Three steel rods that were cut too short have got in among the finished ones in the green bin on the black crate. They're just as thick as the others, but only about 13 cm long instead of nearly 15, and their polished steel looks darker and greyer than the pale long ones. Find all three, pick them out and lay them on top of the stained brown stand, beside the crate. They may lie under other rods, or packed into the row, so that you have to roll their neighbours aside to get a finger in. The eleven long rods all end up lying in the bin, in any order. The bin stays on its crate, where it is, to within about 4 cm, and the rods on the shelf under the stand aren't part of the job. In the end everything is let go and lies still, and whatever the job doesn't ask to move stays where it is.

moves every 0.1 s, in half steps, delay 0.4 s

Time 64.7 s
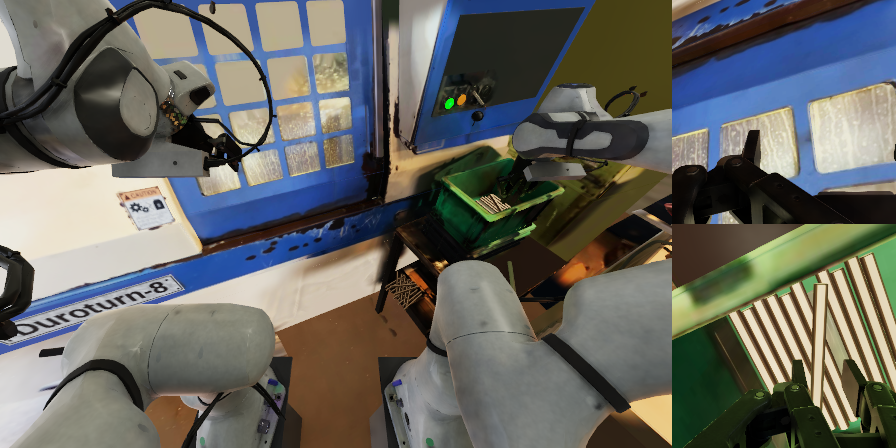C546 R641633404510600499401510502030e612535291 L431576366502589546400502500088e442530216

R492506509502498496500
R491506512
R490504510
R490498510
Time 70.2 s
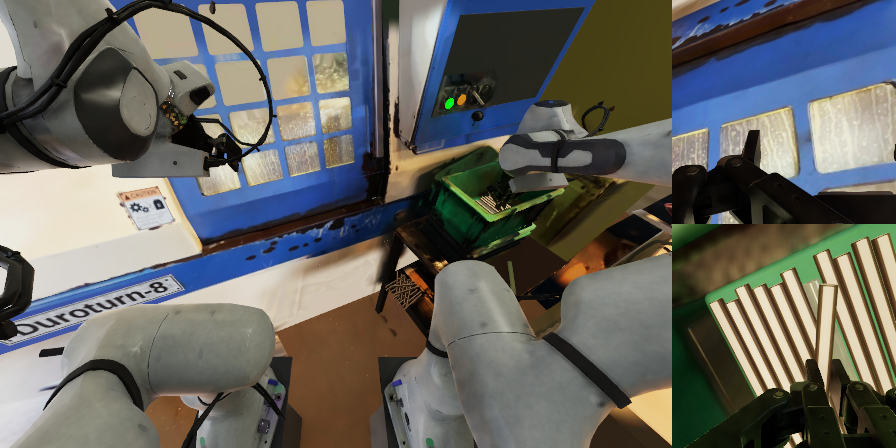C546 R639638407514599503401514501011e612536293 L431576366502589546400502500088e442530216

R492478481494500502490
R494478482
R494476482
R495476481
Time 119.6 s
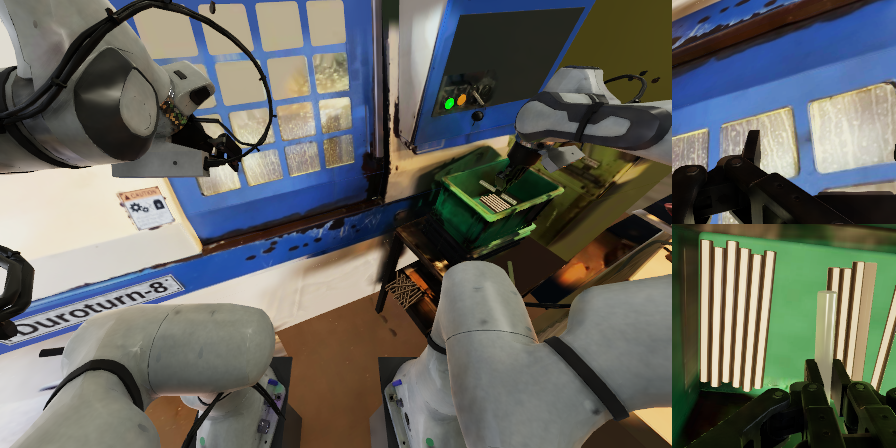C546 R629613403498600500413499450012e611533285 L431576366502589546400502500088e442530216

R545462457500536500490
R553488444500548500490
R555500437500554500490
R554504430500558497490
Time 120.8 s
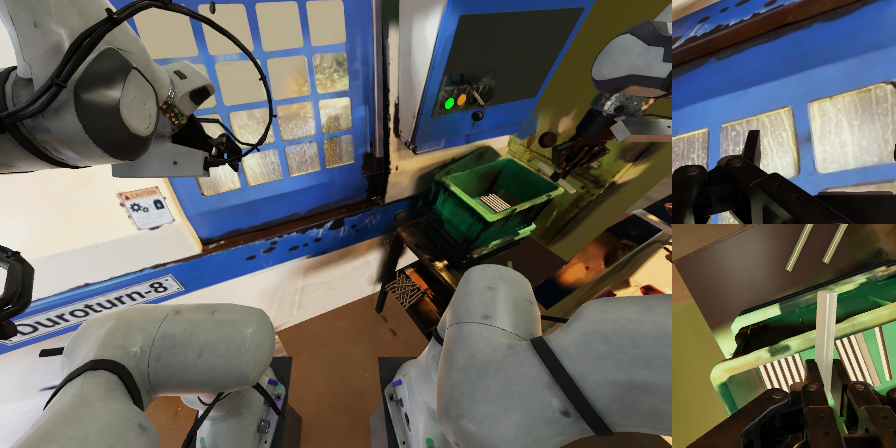C546 R647594379497600499400497502012e602523269 L431576366502589546400502500088e442530216

R533574461501542494490
R521564478501528494490
R515574491501518494490
R514582499502512493490
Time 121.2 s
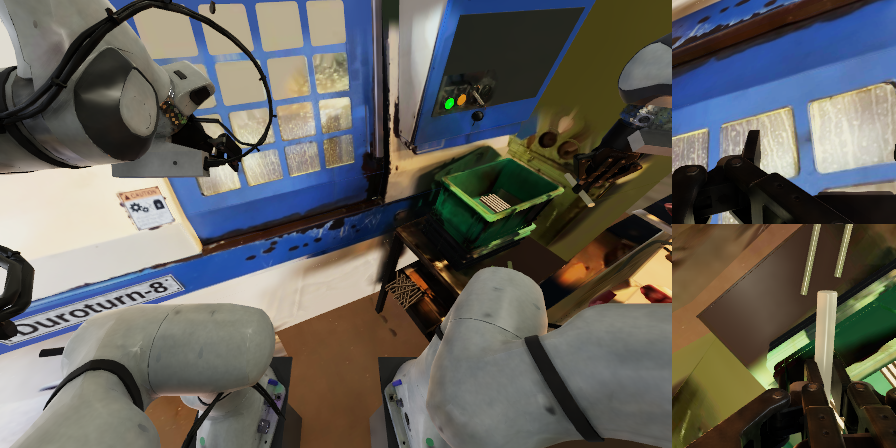C546 R654597370498600499403498525012e600522265 L431576366502589546400502500088e442530216

R517594502501510492490
R517580502500508490490
R515584506501508492490
R514586512501506492490
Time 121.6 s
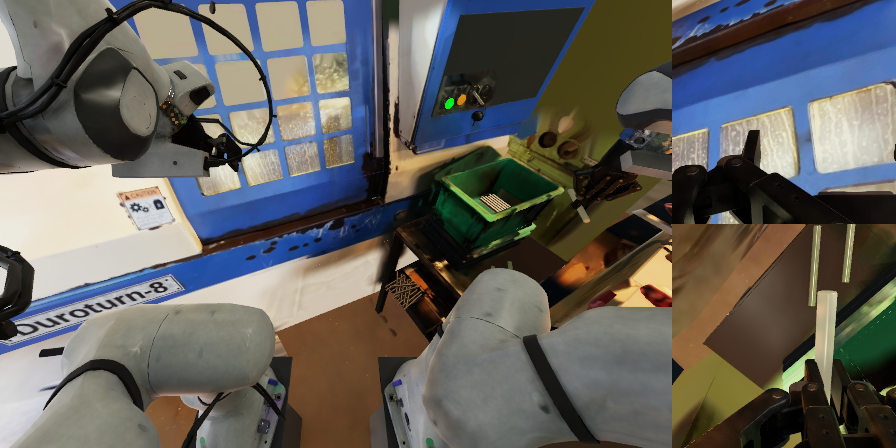C546 R654607366496600500406496533012e600523263 L431576366502589546400502500088e442530216

R515598513501506492490
R513582513502506493490
R509586515503506495490
R508590517505506496490
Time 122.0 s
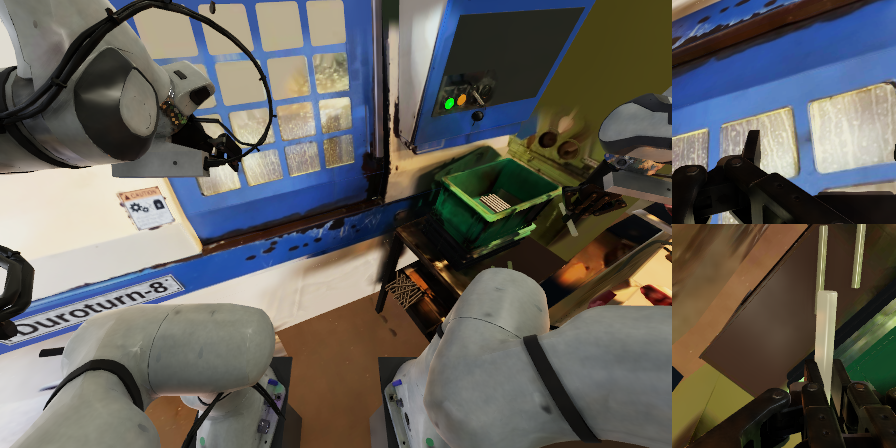C546 R655618365497600499406497534012e601524263 L431576366502589546400502500088e442530216

R508602519506504495490
R504588522506504498490
R500594526507504499490
R500600526508504501490
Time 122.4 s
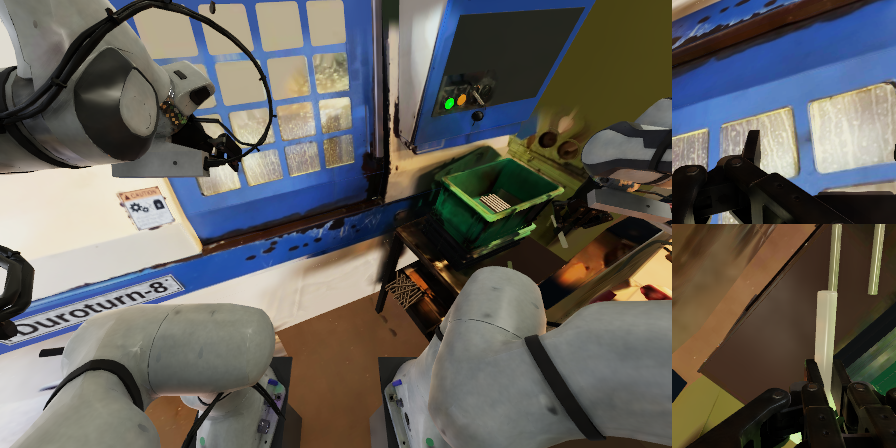C546 R656629364499600497406500535012e604526265 L431576366502589546400502500088e442530216

R501610527509504498490
R500594526508504501490
R495598526508504501490
R497598528508504501490
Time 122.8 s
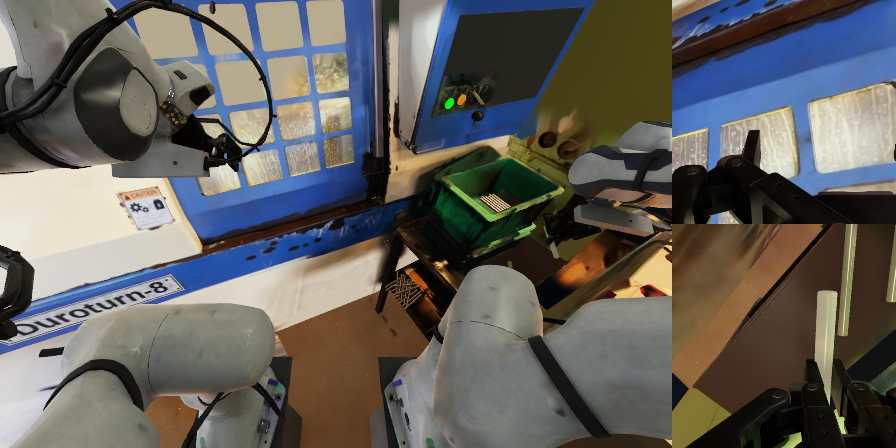C546 R657640364500600496406501535012e607529267 L431576366502589546400502500088e442530216

R498600527507504499490
R498590527507504499490
R498580527507504499490
R501570527507504499490
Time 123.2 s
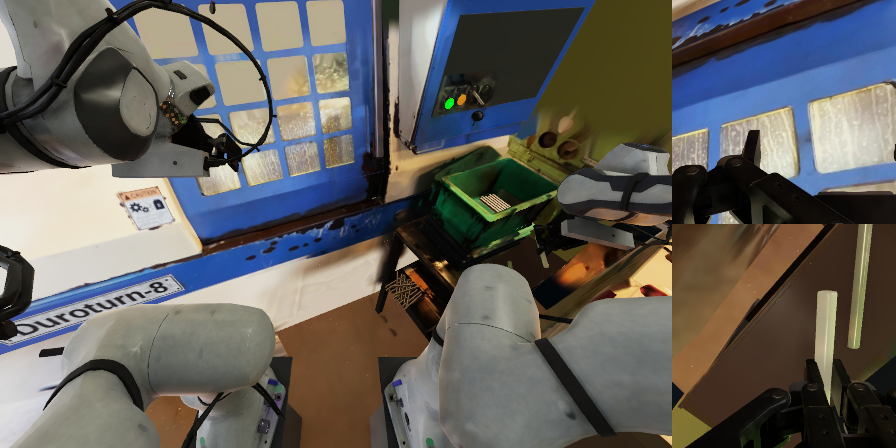C546 R657652363499600497406501535012e612534269 L431576366502589546400502500088e442530216

R504562528506504498490
R504556528506504498490
R504546528506504498490
R501544527506504498490
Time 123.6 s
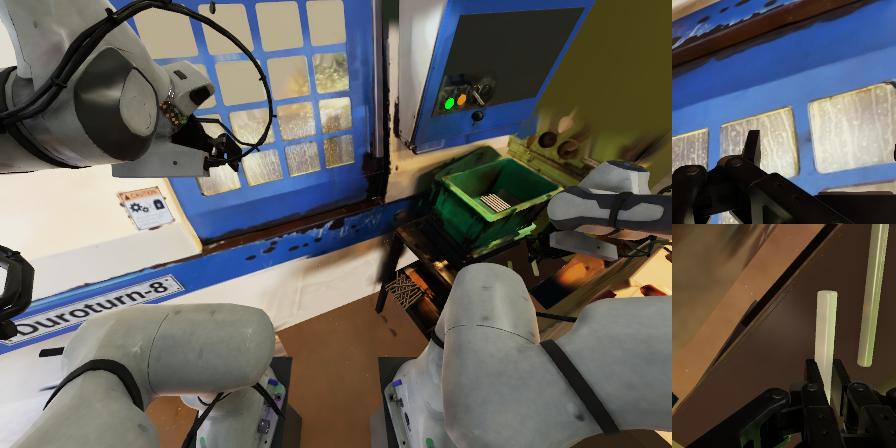C546 R656662363499600497406500535012e615538270 L431576366502589546400502500088e442530216

R502542526508504497490
R501542524508504497490
R501544524506504498490
R498544524506504498490
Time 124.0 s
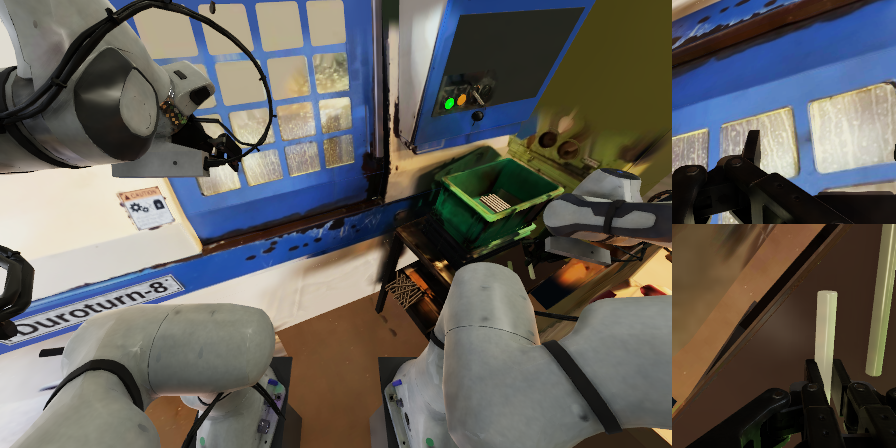C546 R656666364499600497406500535012e617540271 L431576366502589546400502500088e442530216

R500542526506504498490
R498538527507504499490
R500534526507504499490
R500530526506504498490
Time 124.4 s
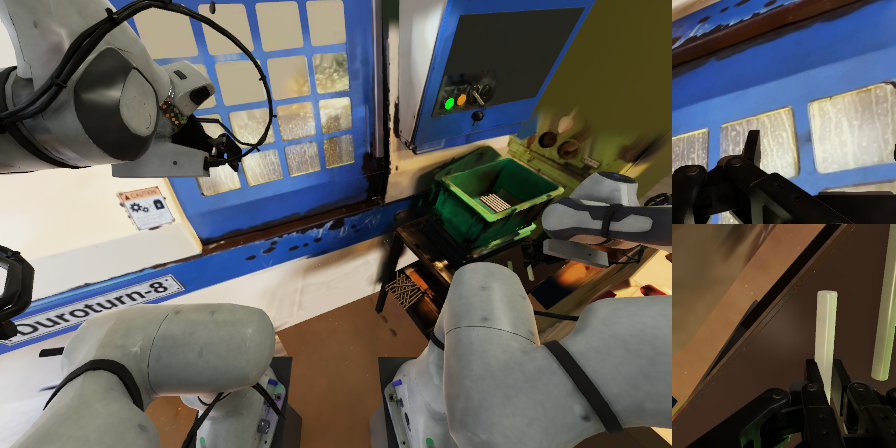C546 R657668363499600497406500535012e618542271 L431576366502589546400502500088e442530216

R501528524506504498519
R498528524506504498519
R498528524506504498519
R498528524506504498510
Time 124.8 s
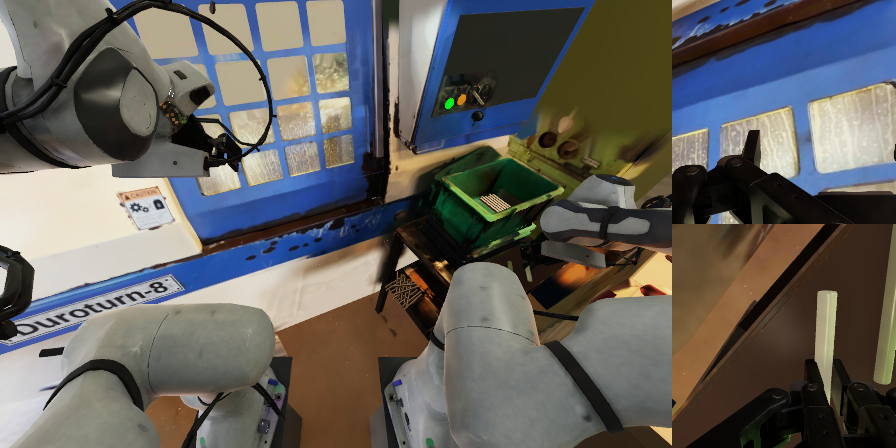C546 R656669364499600498406500535012e618542271 L431576366502589546400502500088e442530216

R497528522506502498500
R497528522506502498500
R496528518
R499524516
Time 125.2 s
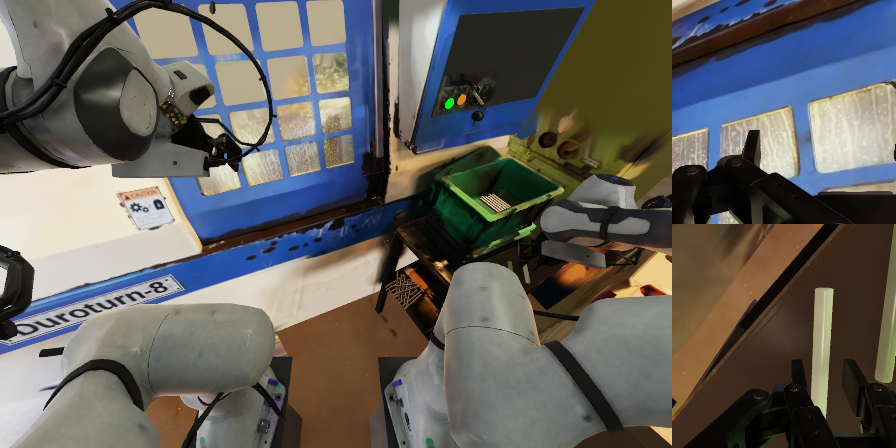C546 R657669364499600498406500535031e619543272 L431576366502589546400502500088e442530216

R501522514
R501520514
R500520513
R498520514
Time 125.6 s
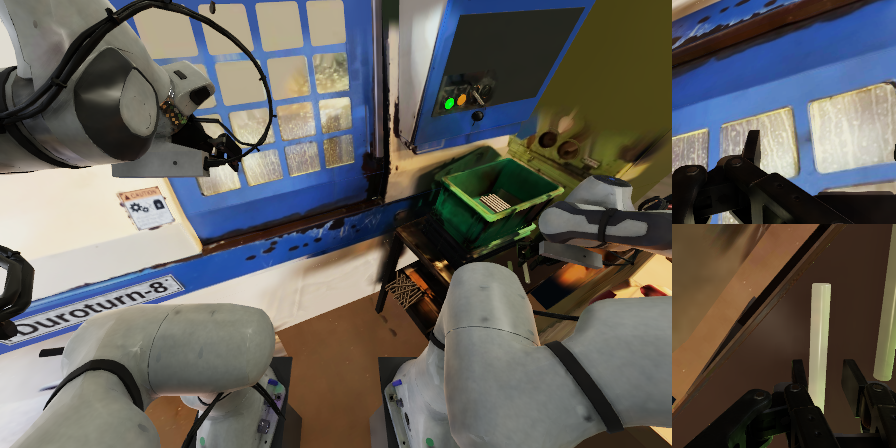C546 R656670365499600499406500535030e619543272 L431576366502589546400502500088e442530216

R497518512
R499514511
R500512510
R501512507
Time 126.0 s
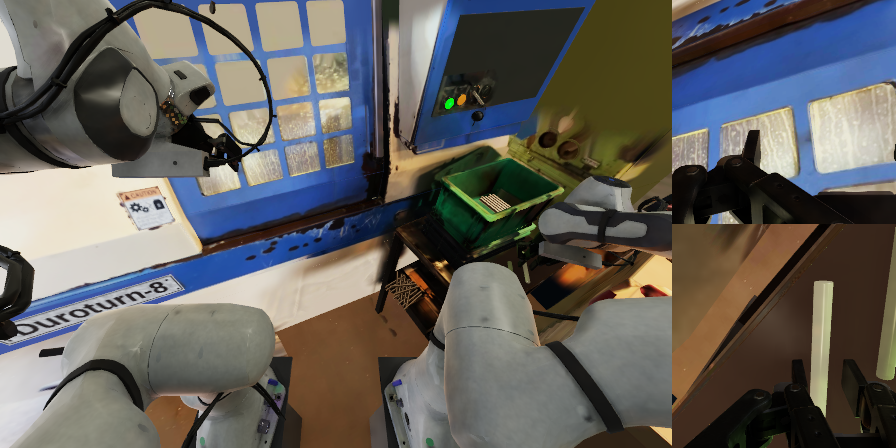C546 R656671366500600499407500536030e619544272 L431576366502589546400502500088e442530216

R499510506
R498508504
R500506503
R500506503
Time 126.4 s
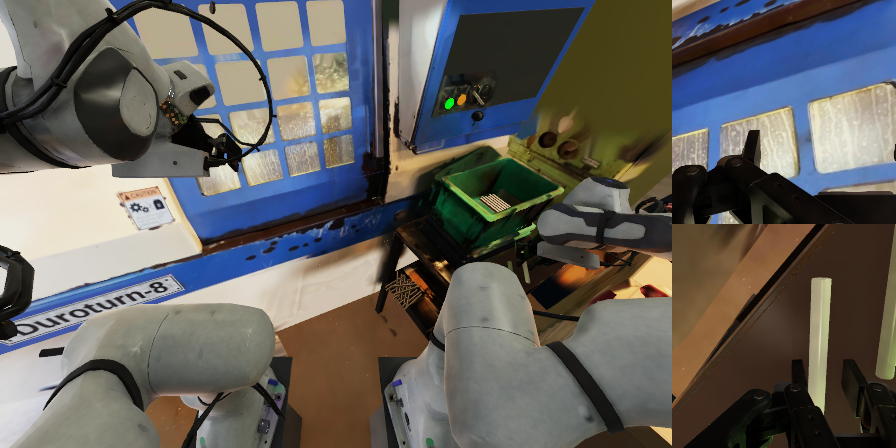C546 R657672366500600500407500536030e620545272 L431576366502589546400502500088e442530216

R500506503
R500506503
R500506503
R500506503
R498506501
R498506501
R498506501
R498506501
R498468501
R498432501
R499384498500500500540
R496344488497502502540
R496322472494500502540
R493364462492496499540
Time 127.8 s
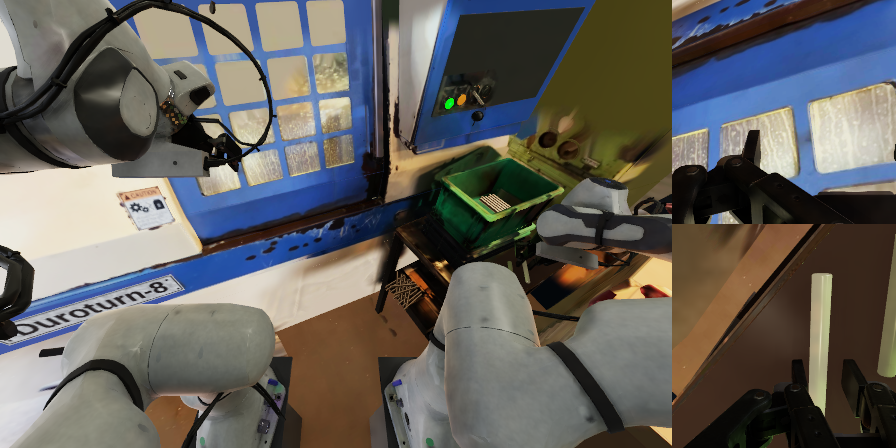C546 R657669369501600502407500536030e619544270 L431576366502589546400502500088e442530216

R490368457489494499535
R481390459488492501523
R475394461490492503511
R476422466490492500500
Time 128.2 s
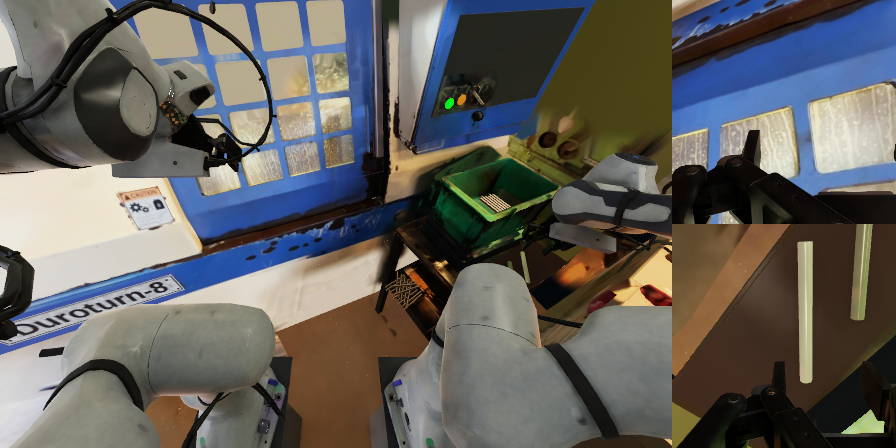C546 R659650371500600505408498539066e616540267 L431576366502589546400502500088e442530216

R477452467490494500500
R475476471490494503500
R472488471490494503500
R472490474490492503500
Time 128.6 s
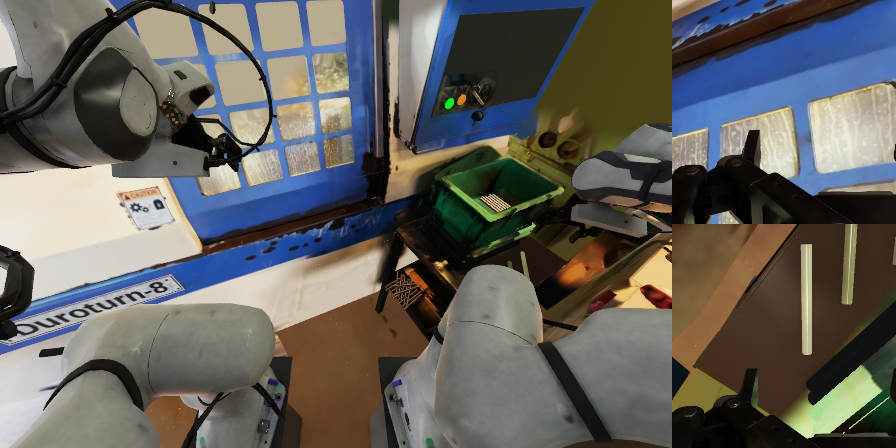C546 R660635369501600505408499539089e611533264 L431576366502589546400502500088e442530216

R472490474490492503500
R472490474490492503500
R472490474490492503500
R472490474490494503500
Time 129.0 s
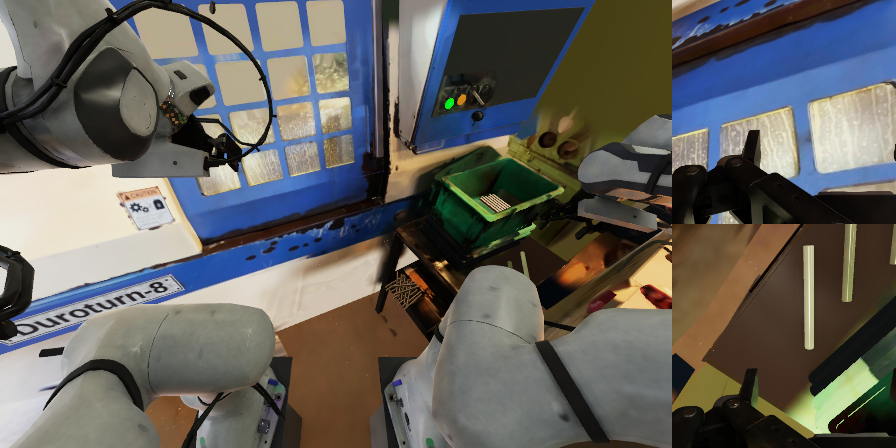C546 R660634368501600504408499539089e609532263 L431576366502589546400502500088e442530216

R473490475490494503500
R477488477491494502500
R481488479493494501500
R481488479493496501500
R481488479493496501500
R481488479493496501500
R481488479493496501500
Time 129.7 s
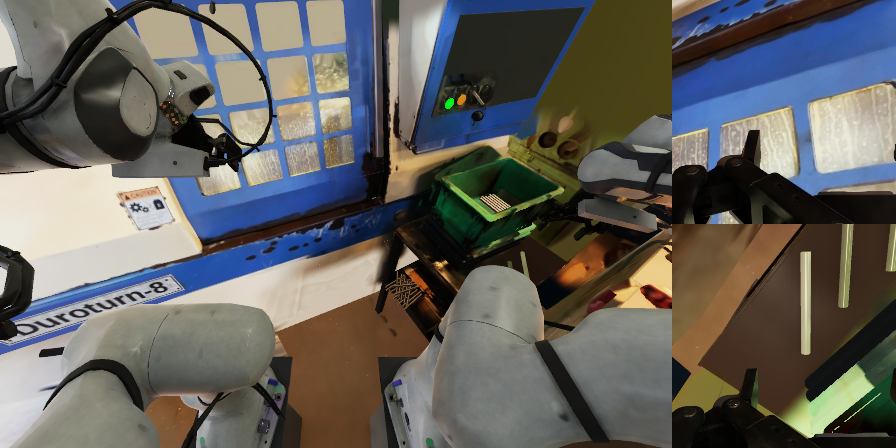C546 R659634368500600503407499538089e609531264 L431576366502589546400502500088e442530216

R481488479493496501500
R481488479493496501500
R487488480493498498500
R493490485495498497500
R498494491
R499496496
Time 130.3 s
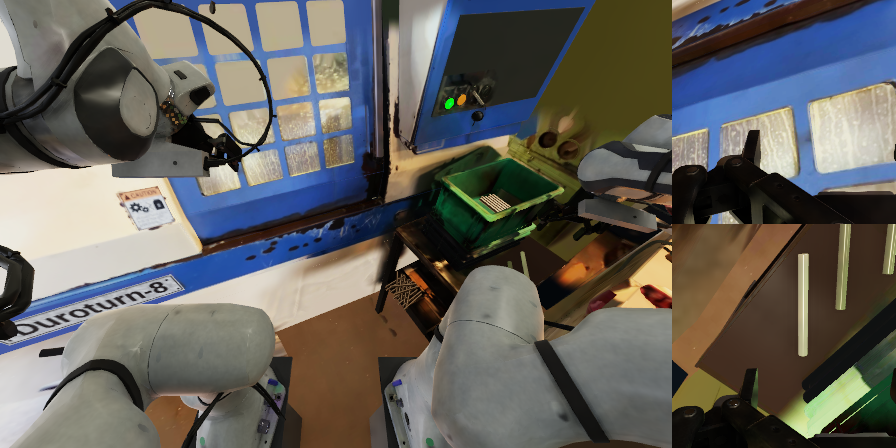C546 R658634367499600503407498537089e608531264 L431576366502589546400502500088e442530216

R502498499
hold
hold
hold
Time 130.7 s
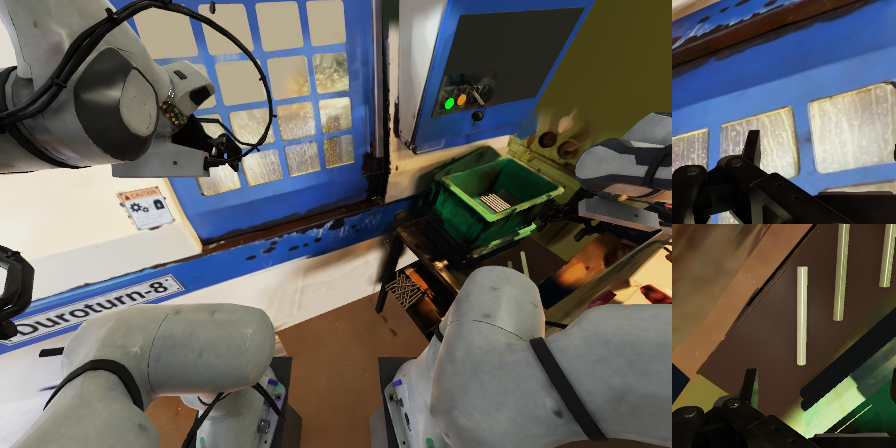C546 R657633365500600500407500536089e606528264 L431576366502589546400502500088e442530216

hold
hold
hold
R502498503
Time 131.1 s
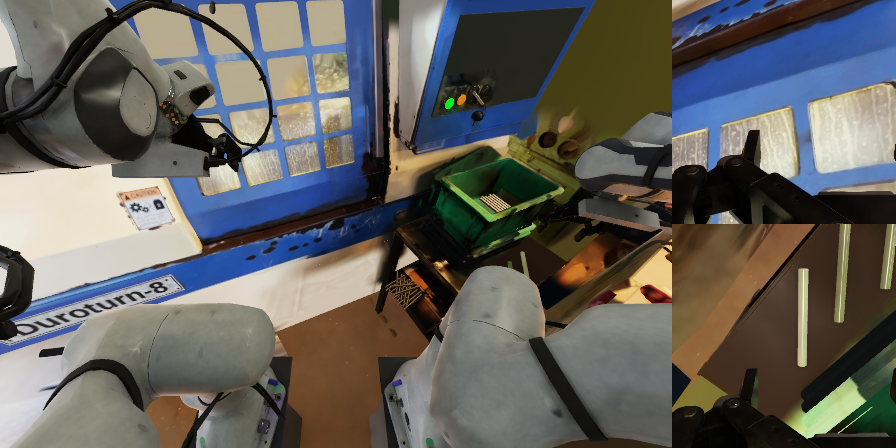C546 R657633365500600500407500536089e606528264 L431576366502589546400502500088e442530216

hold
hold
hold
hold
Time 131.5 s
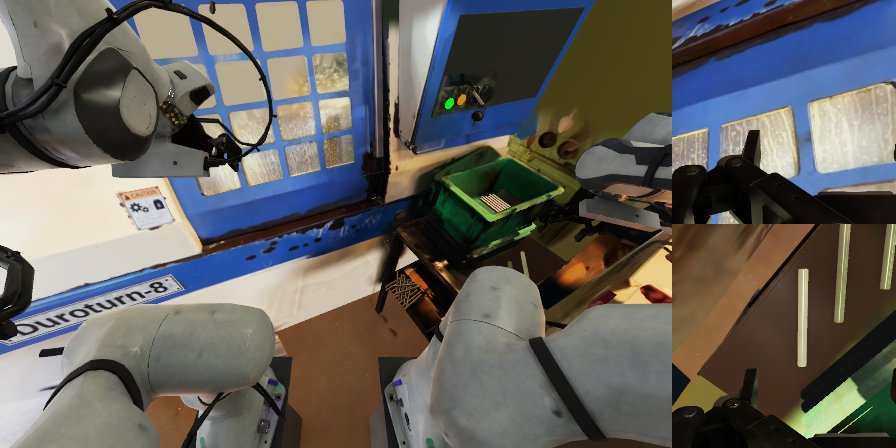C546 R657633365500600500407500536089e606528264 L431576366502589546400502500088e442530216

hold
hold
hold
hold
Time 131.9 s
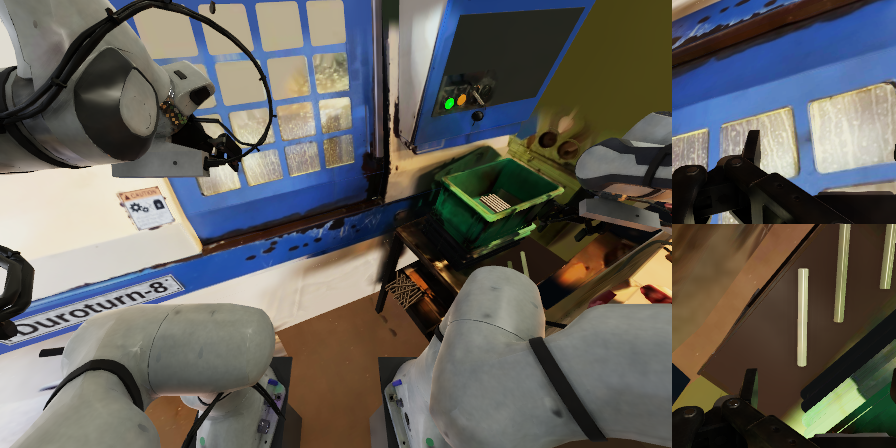C546 R657633365500600500407500536089e606528264 L431576366502589546400502500088e442530216

done
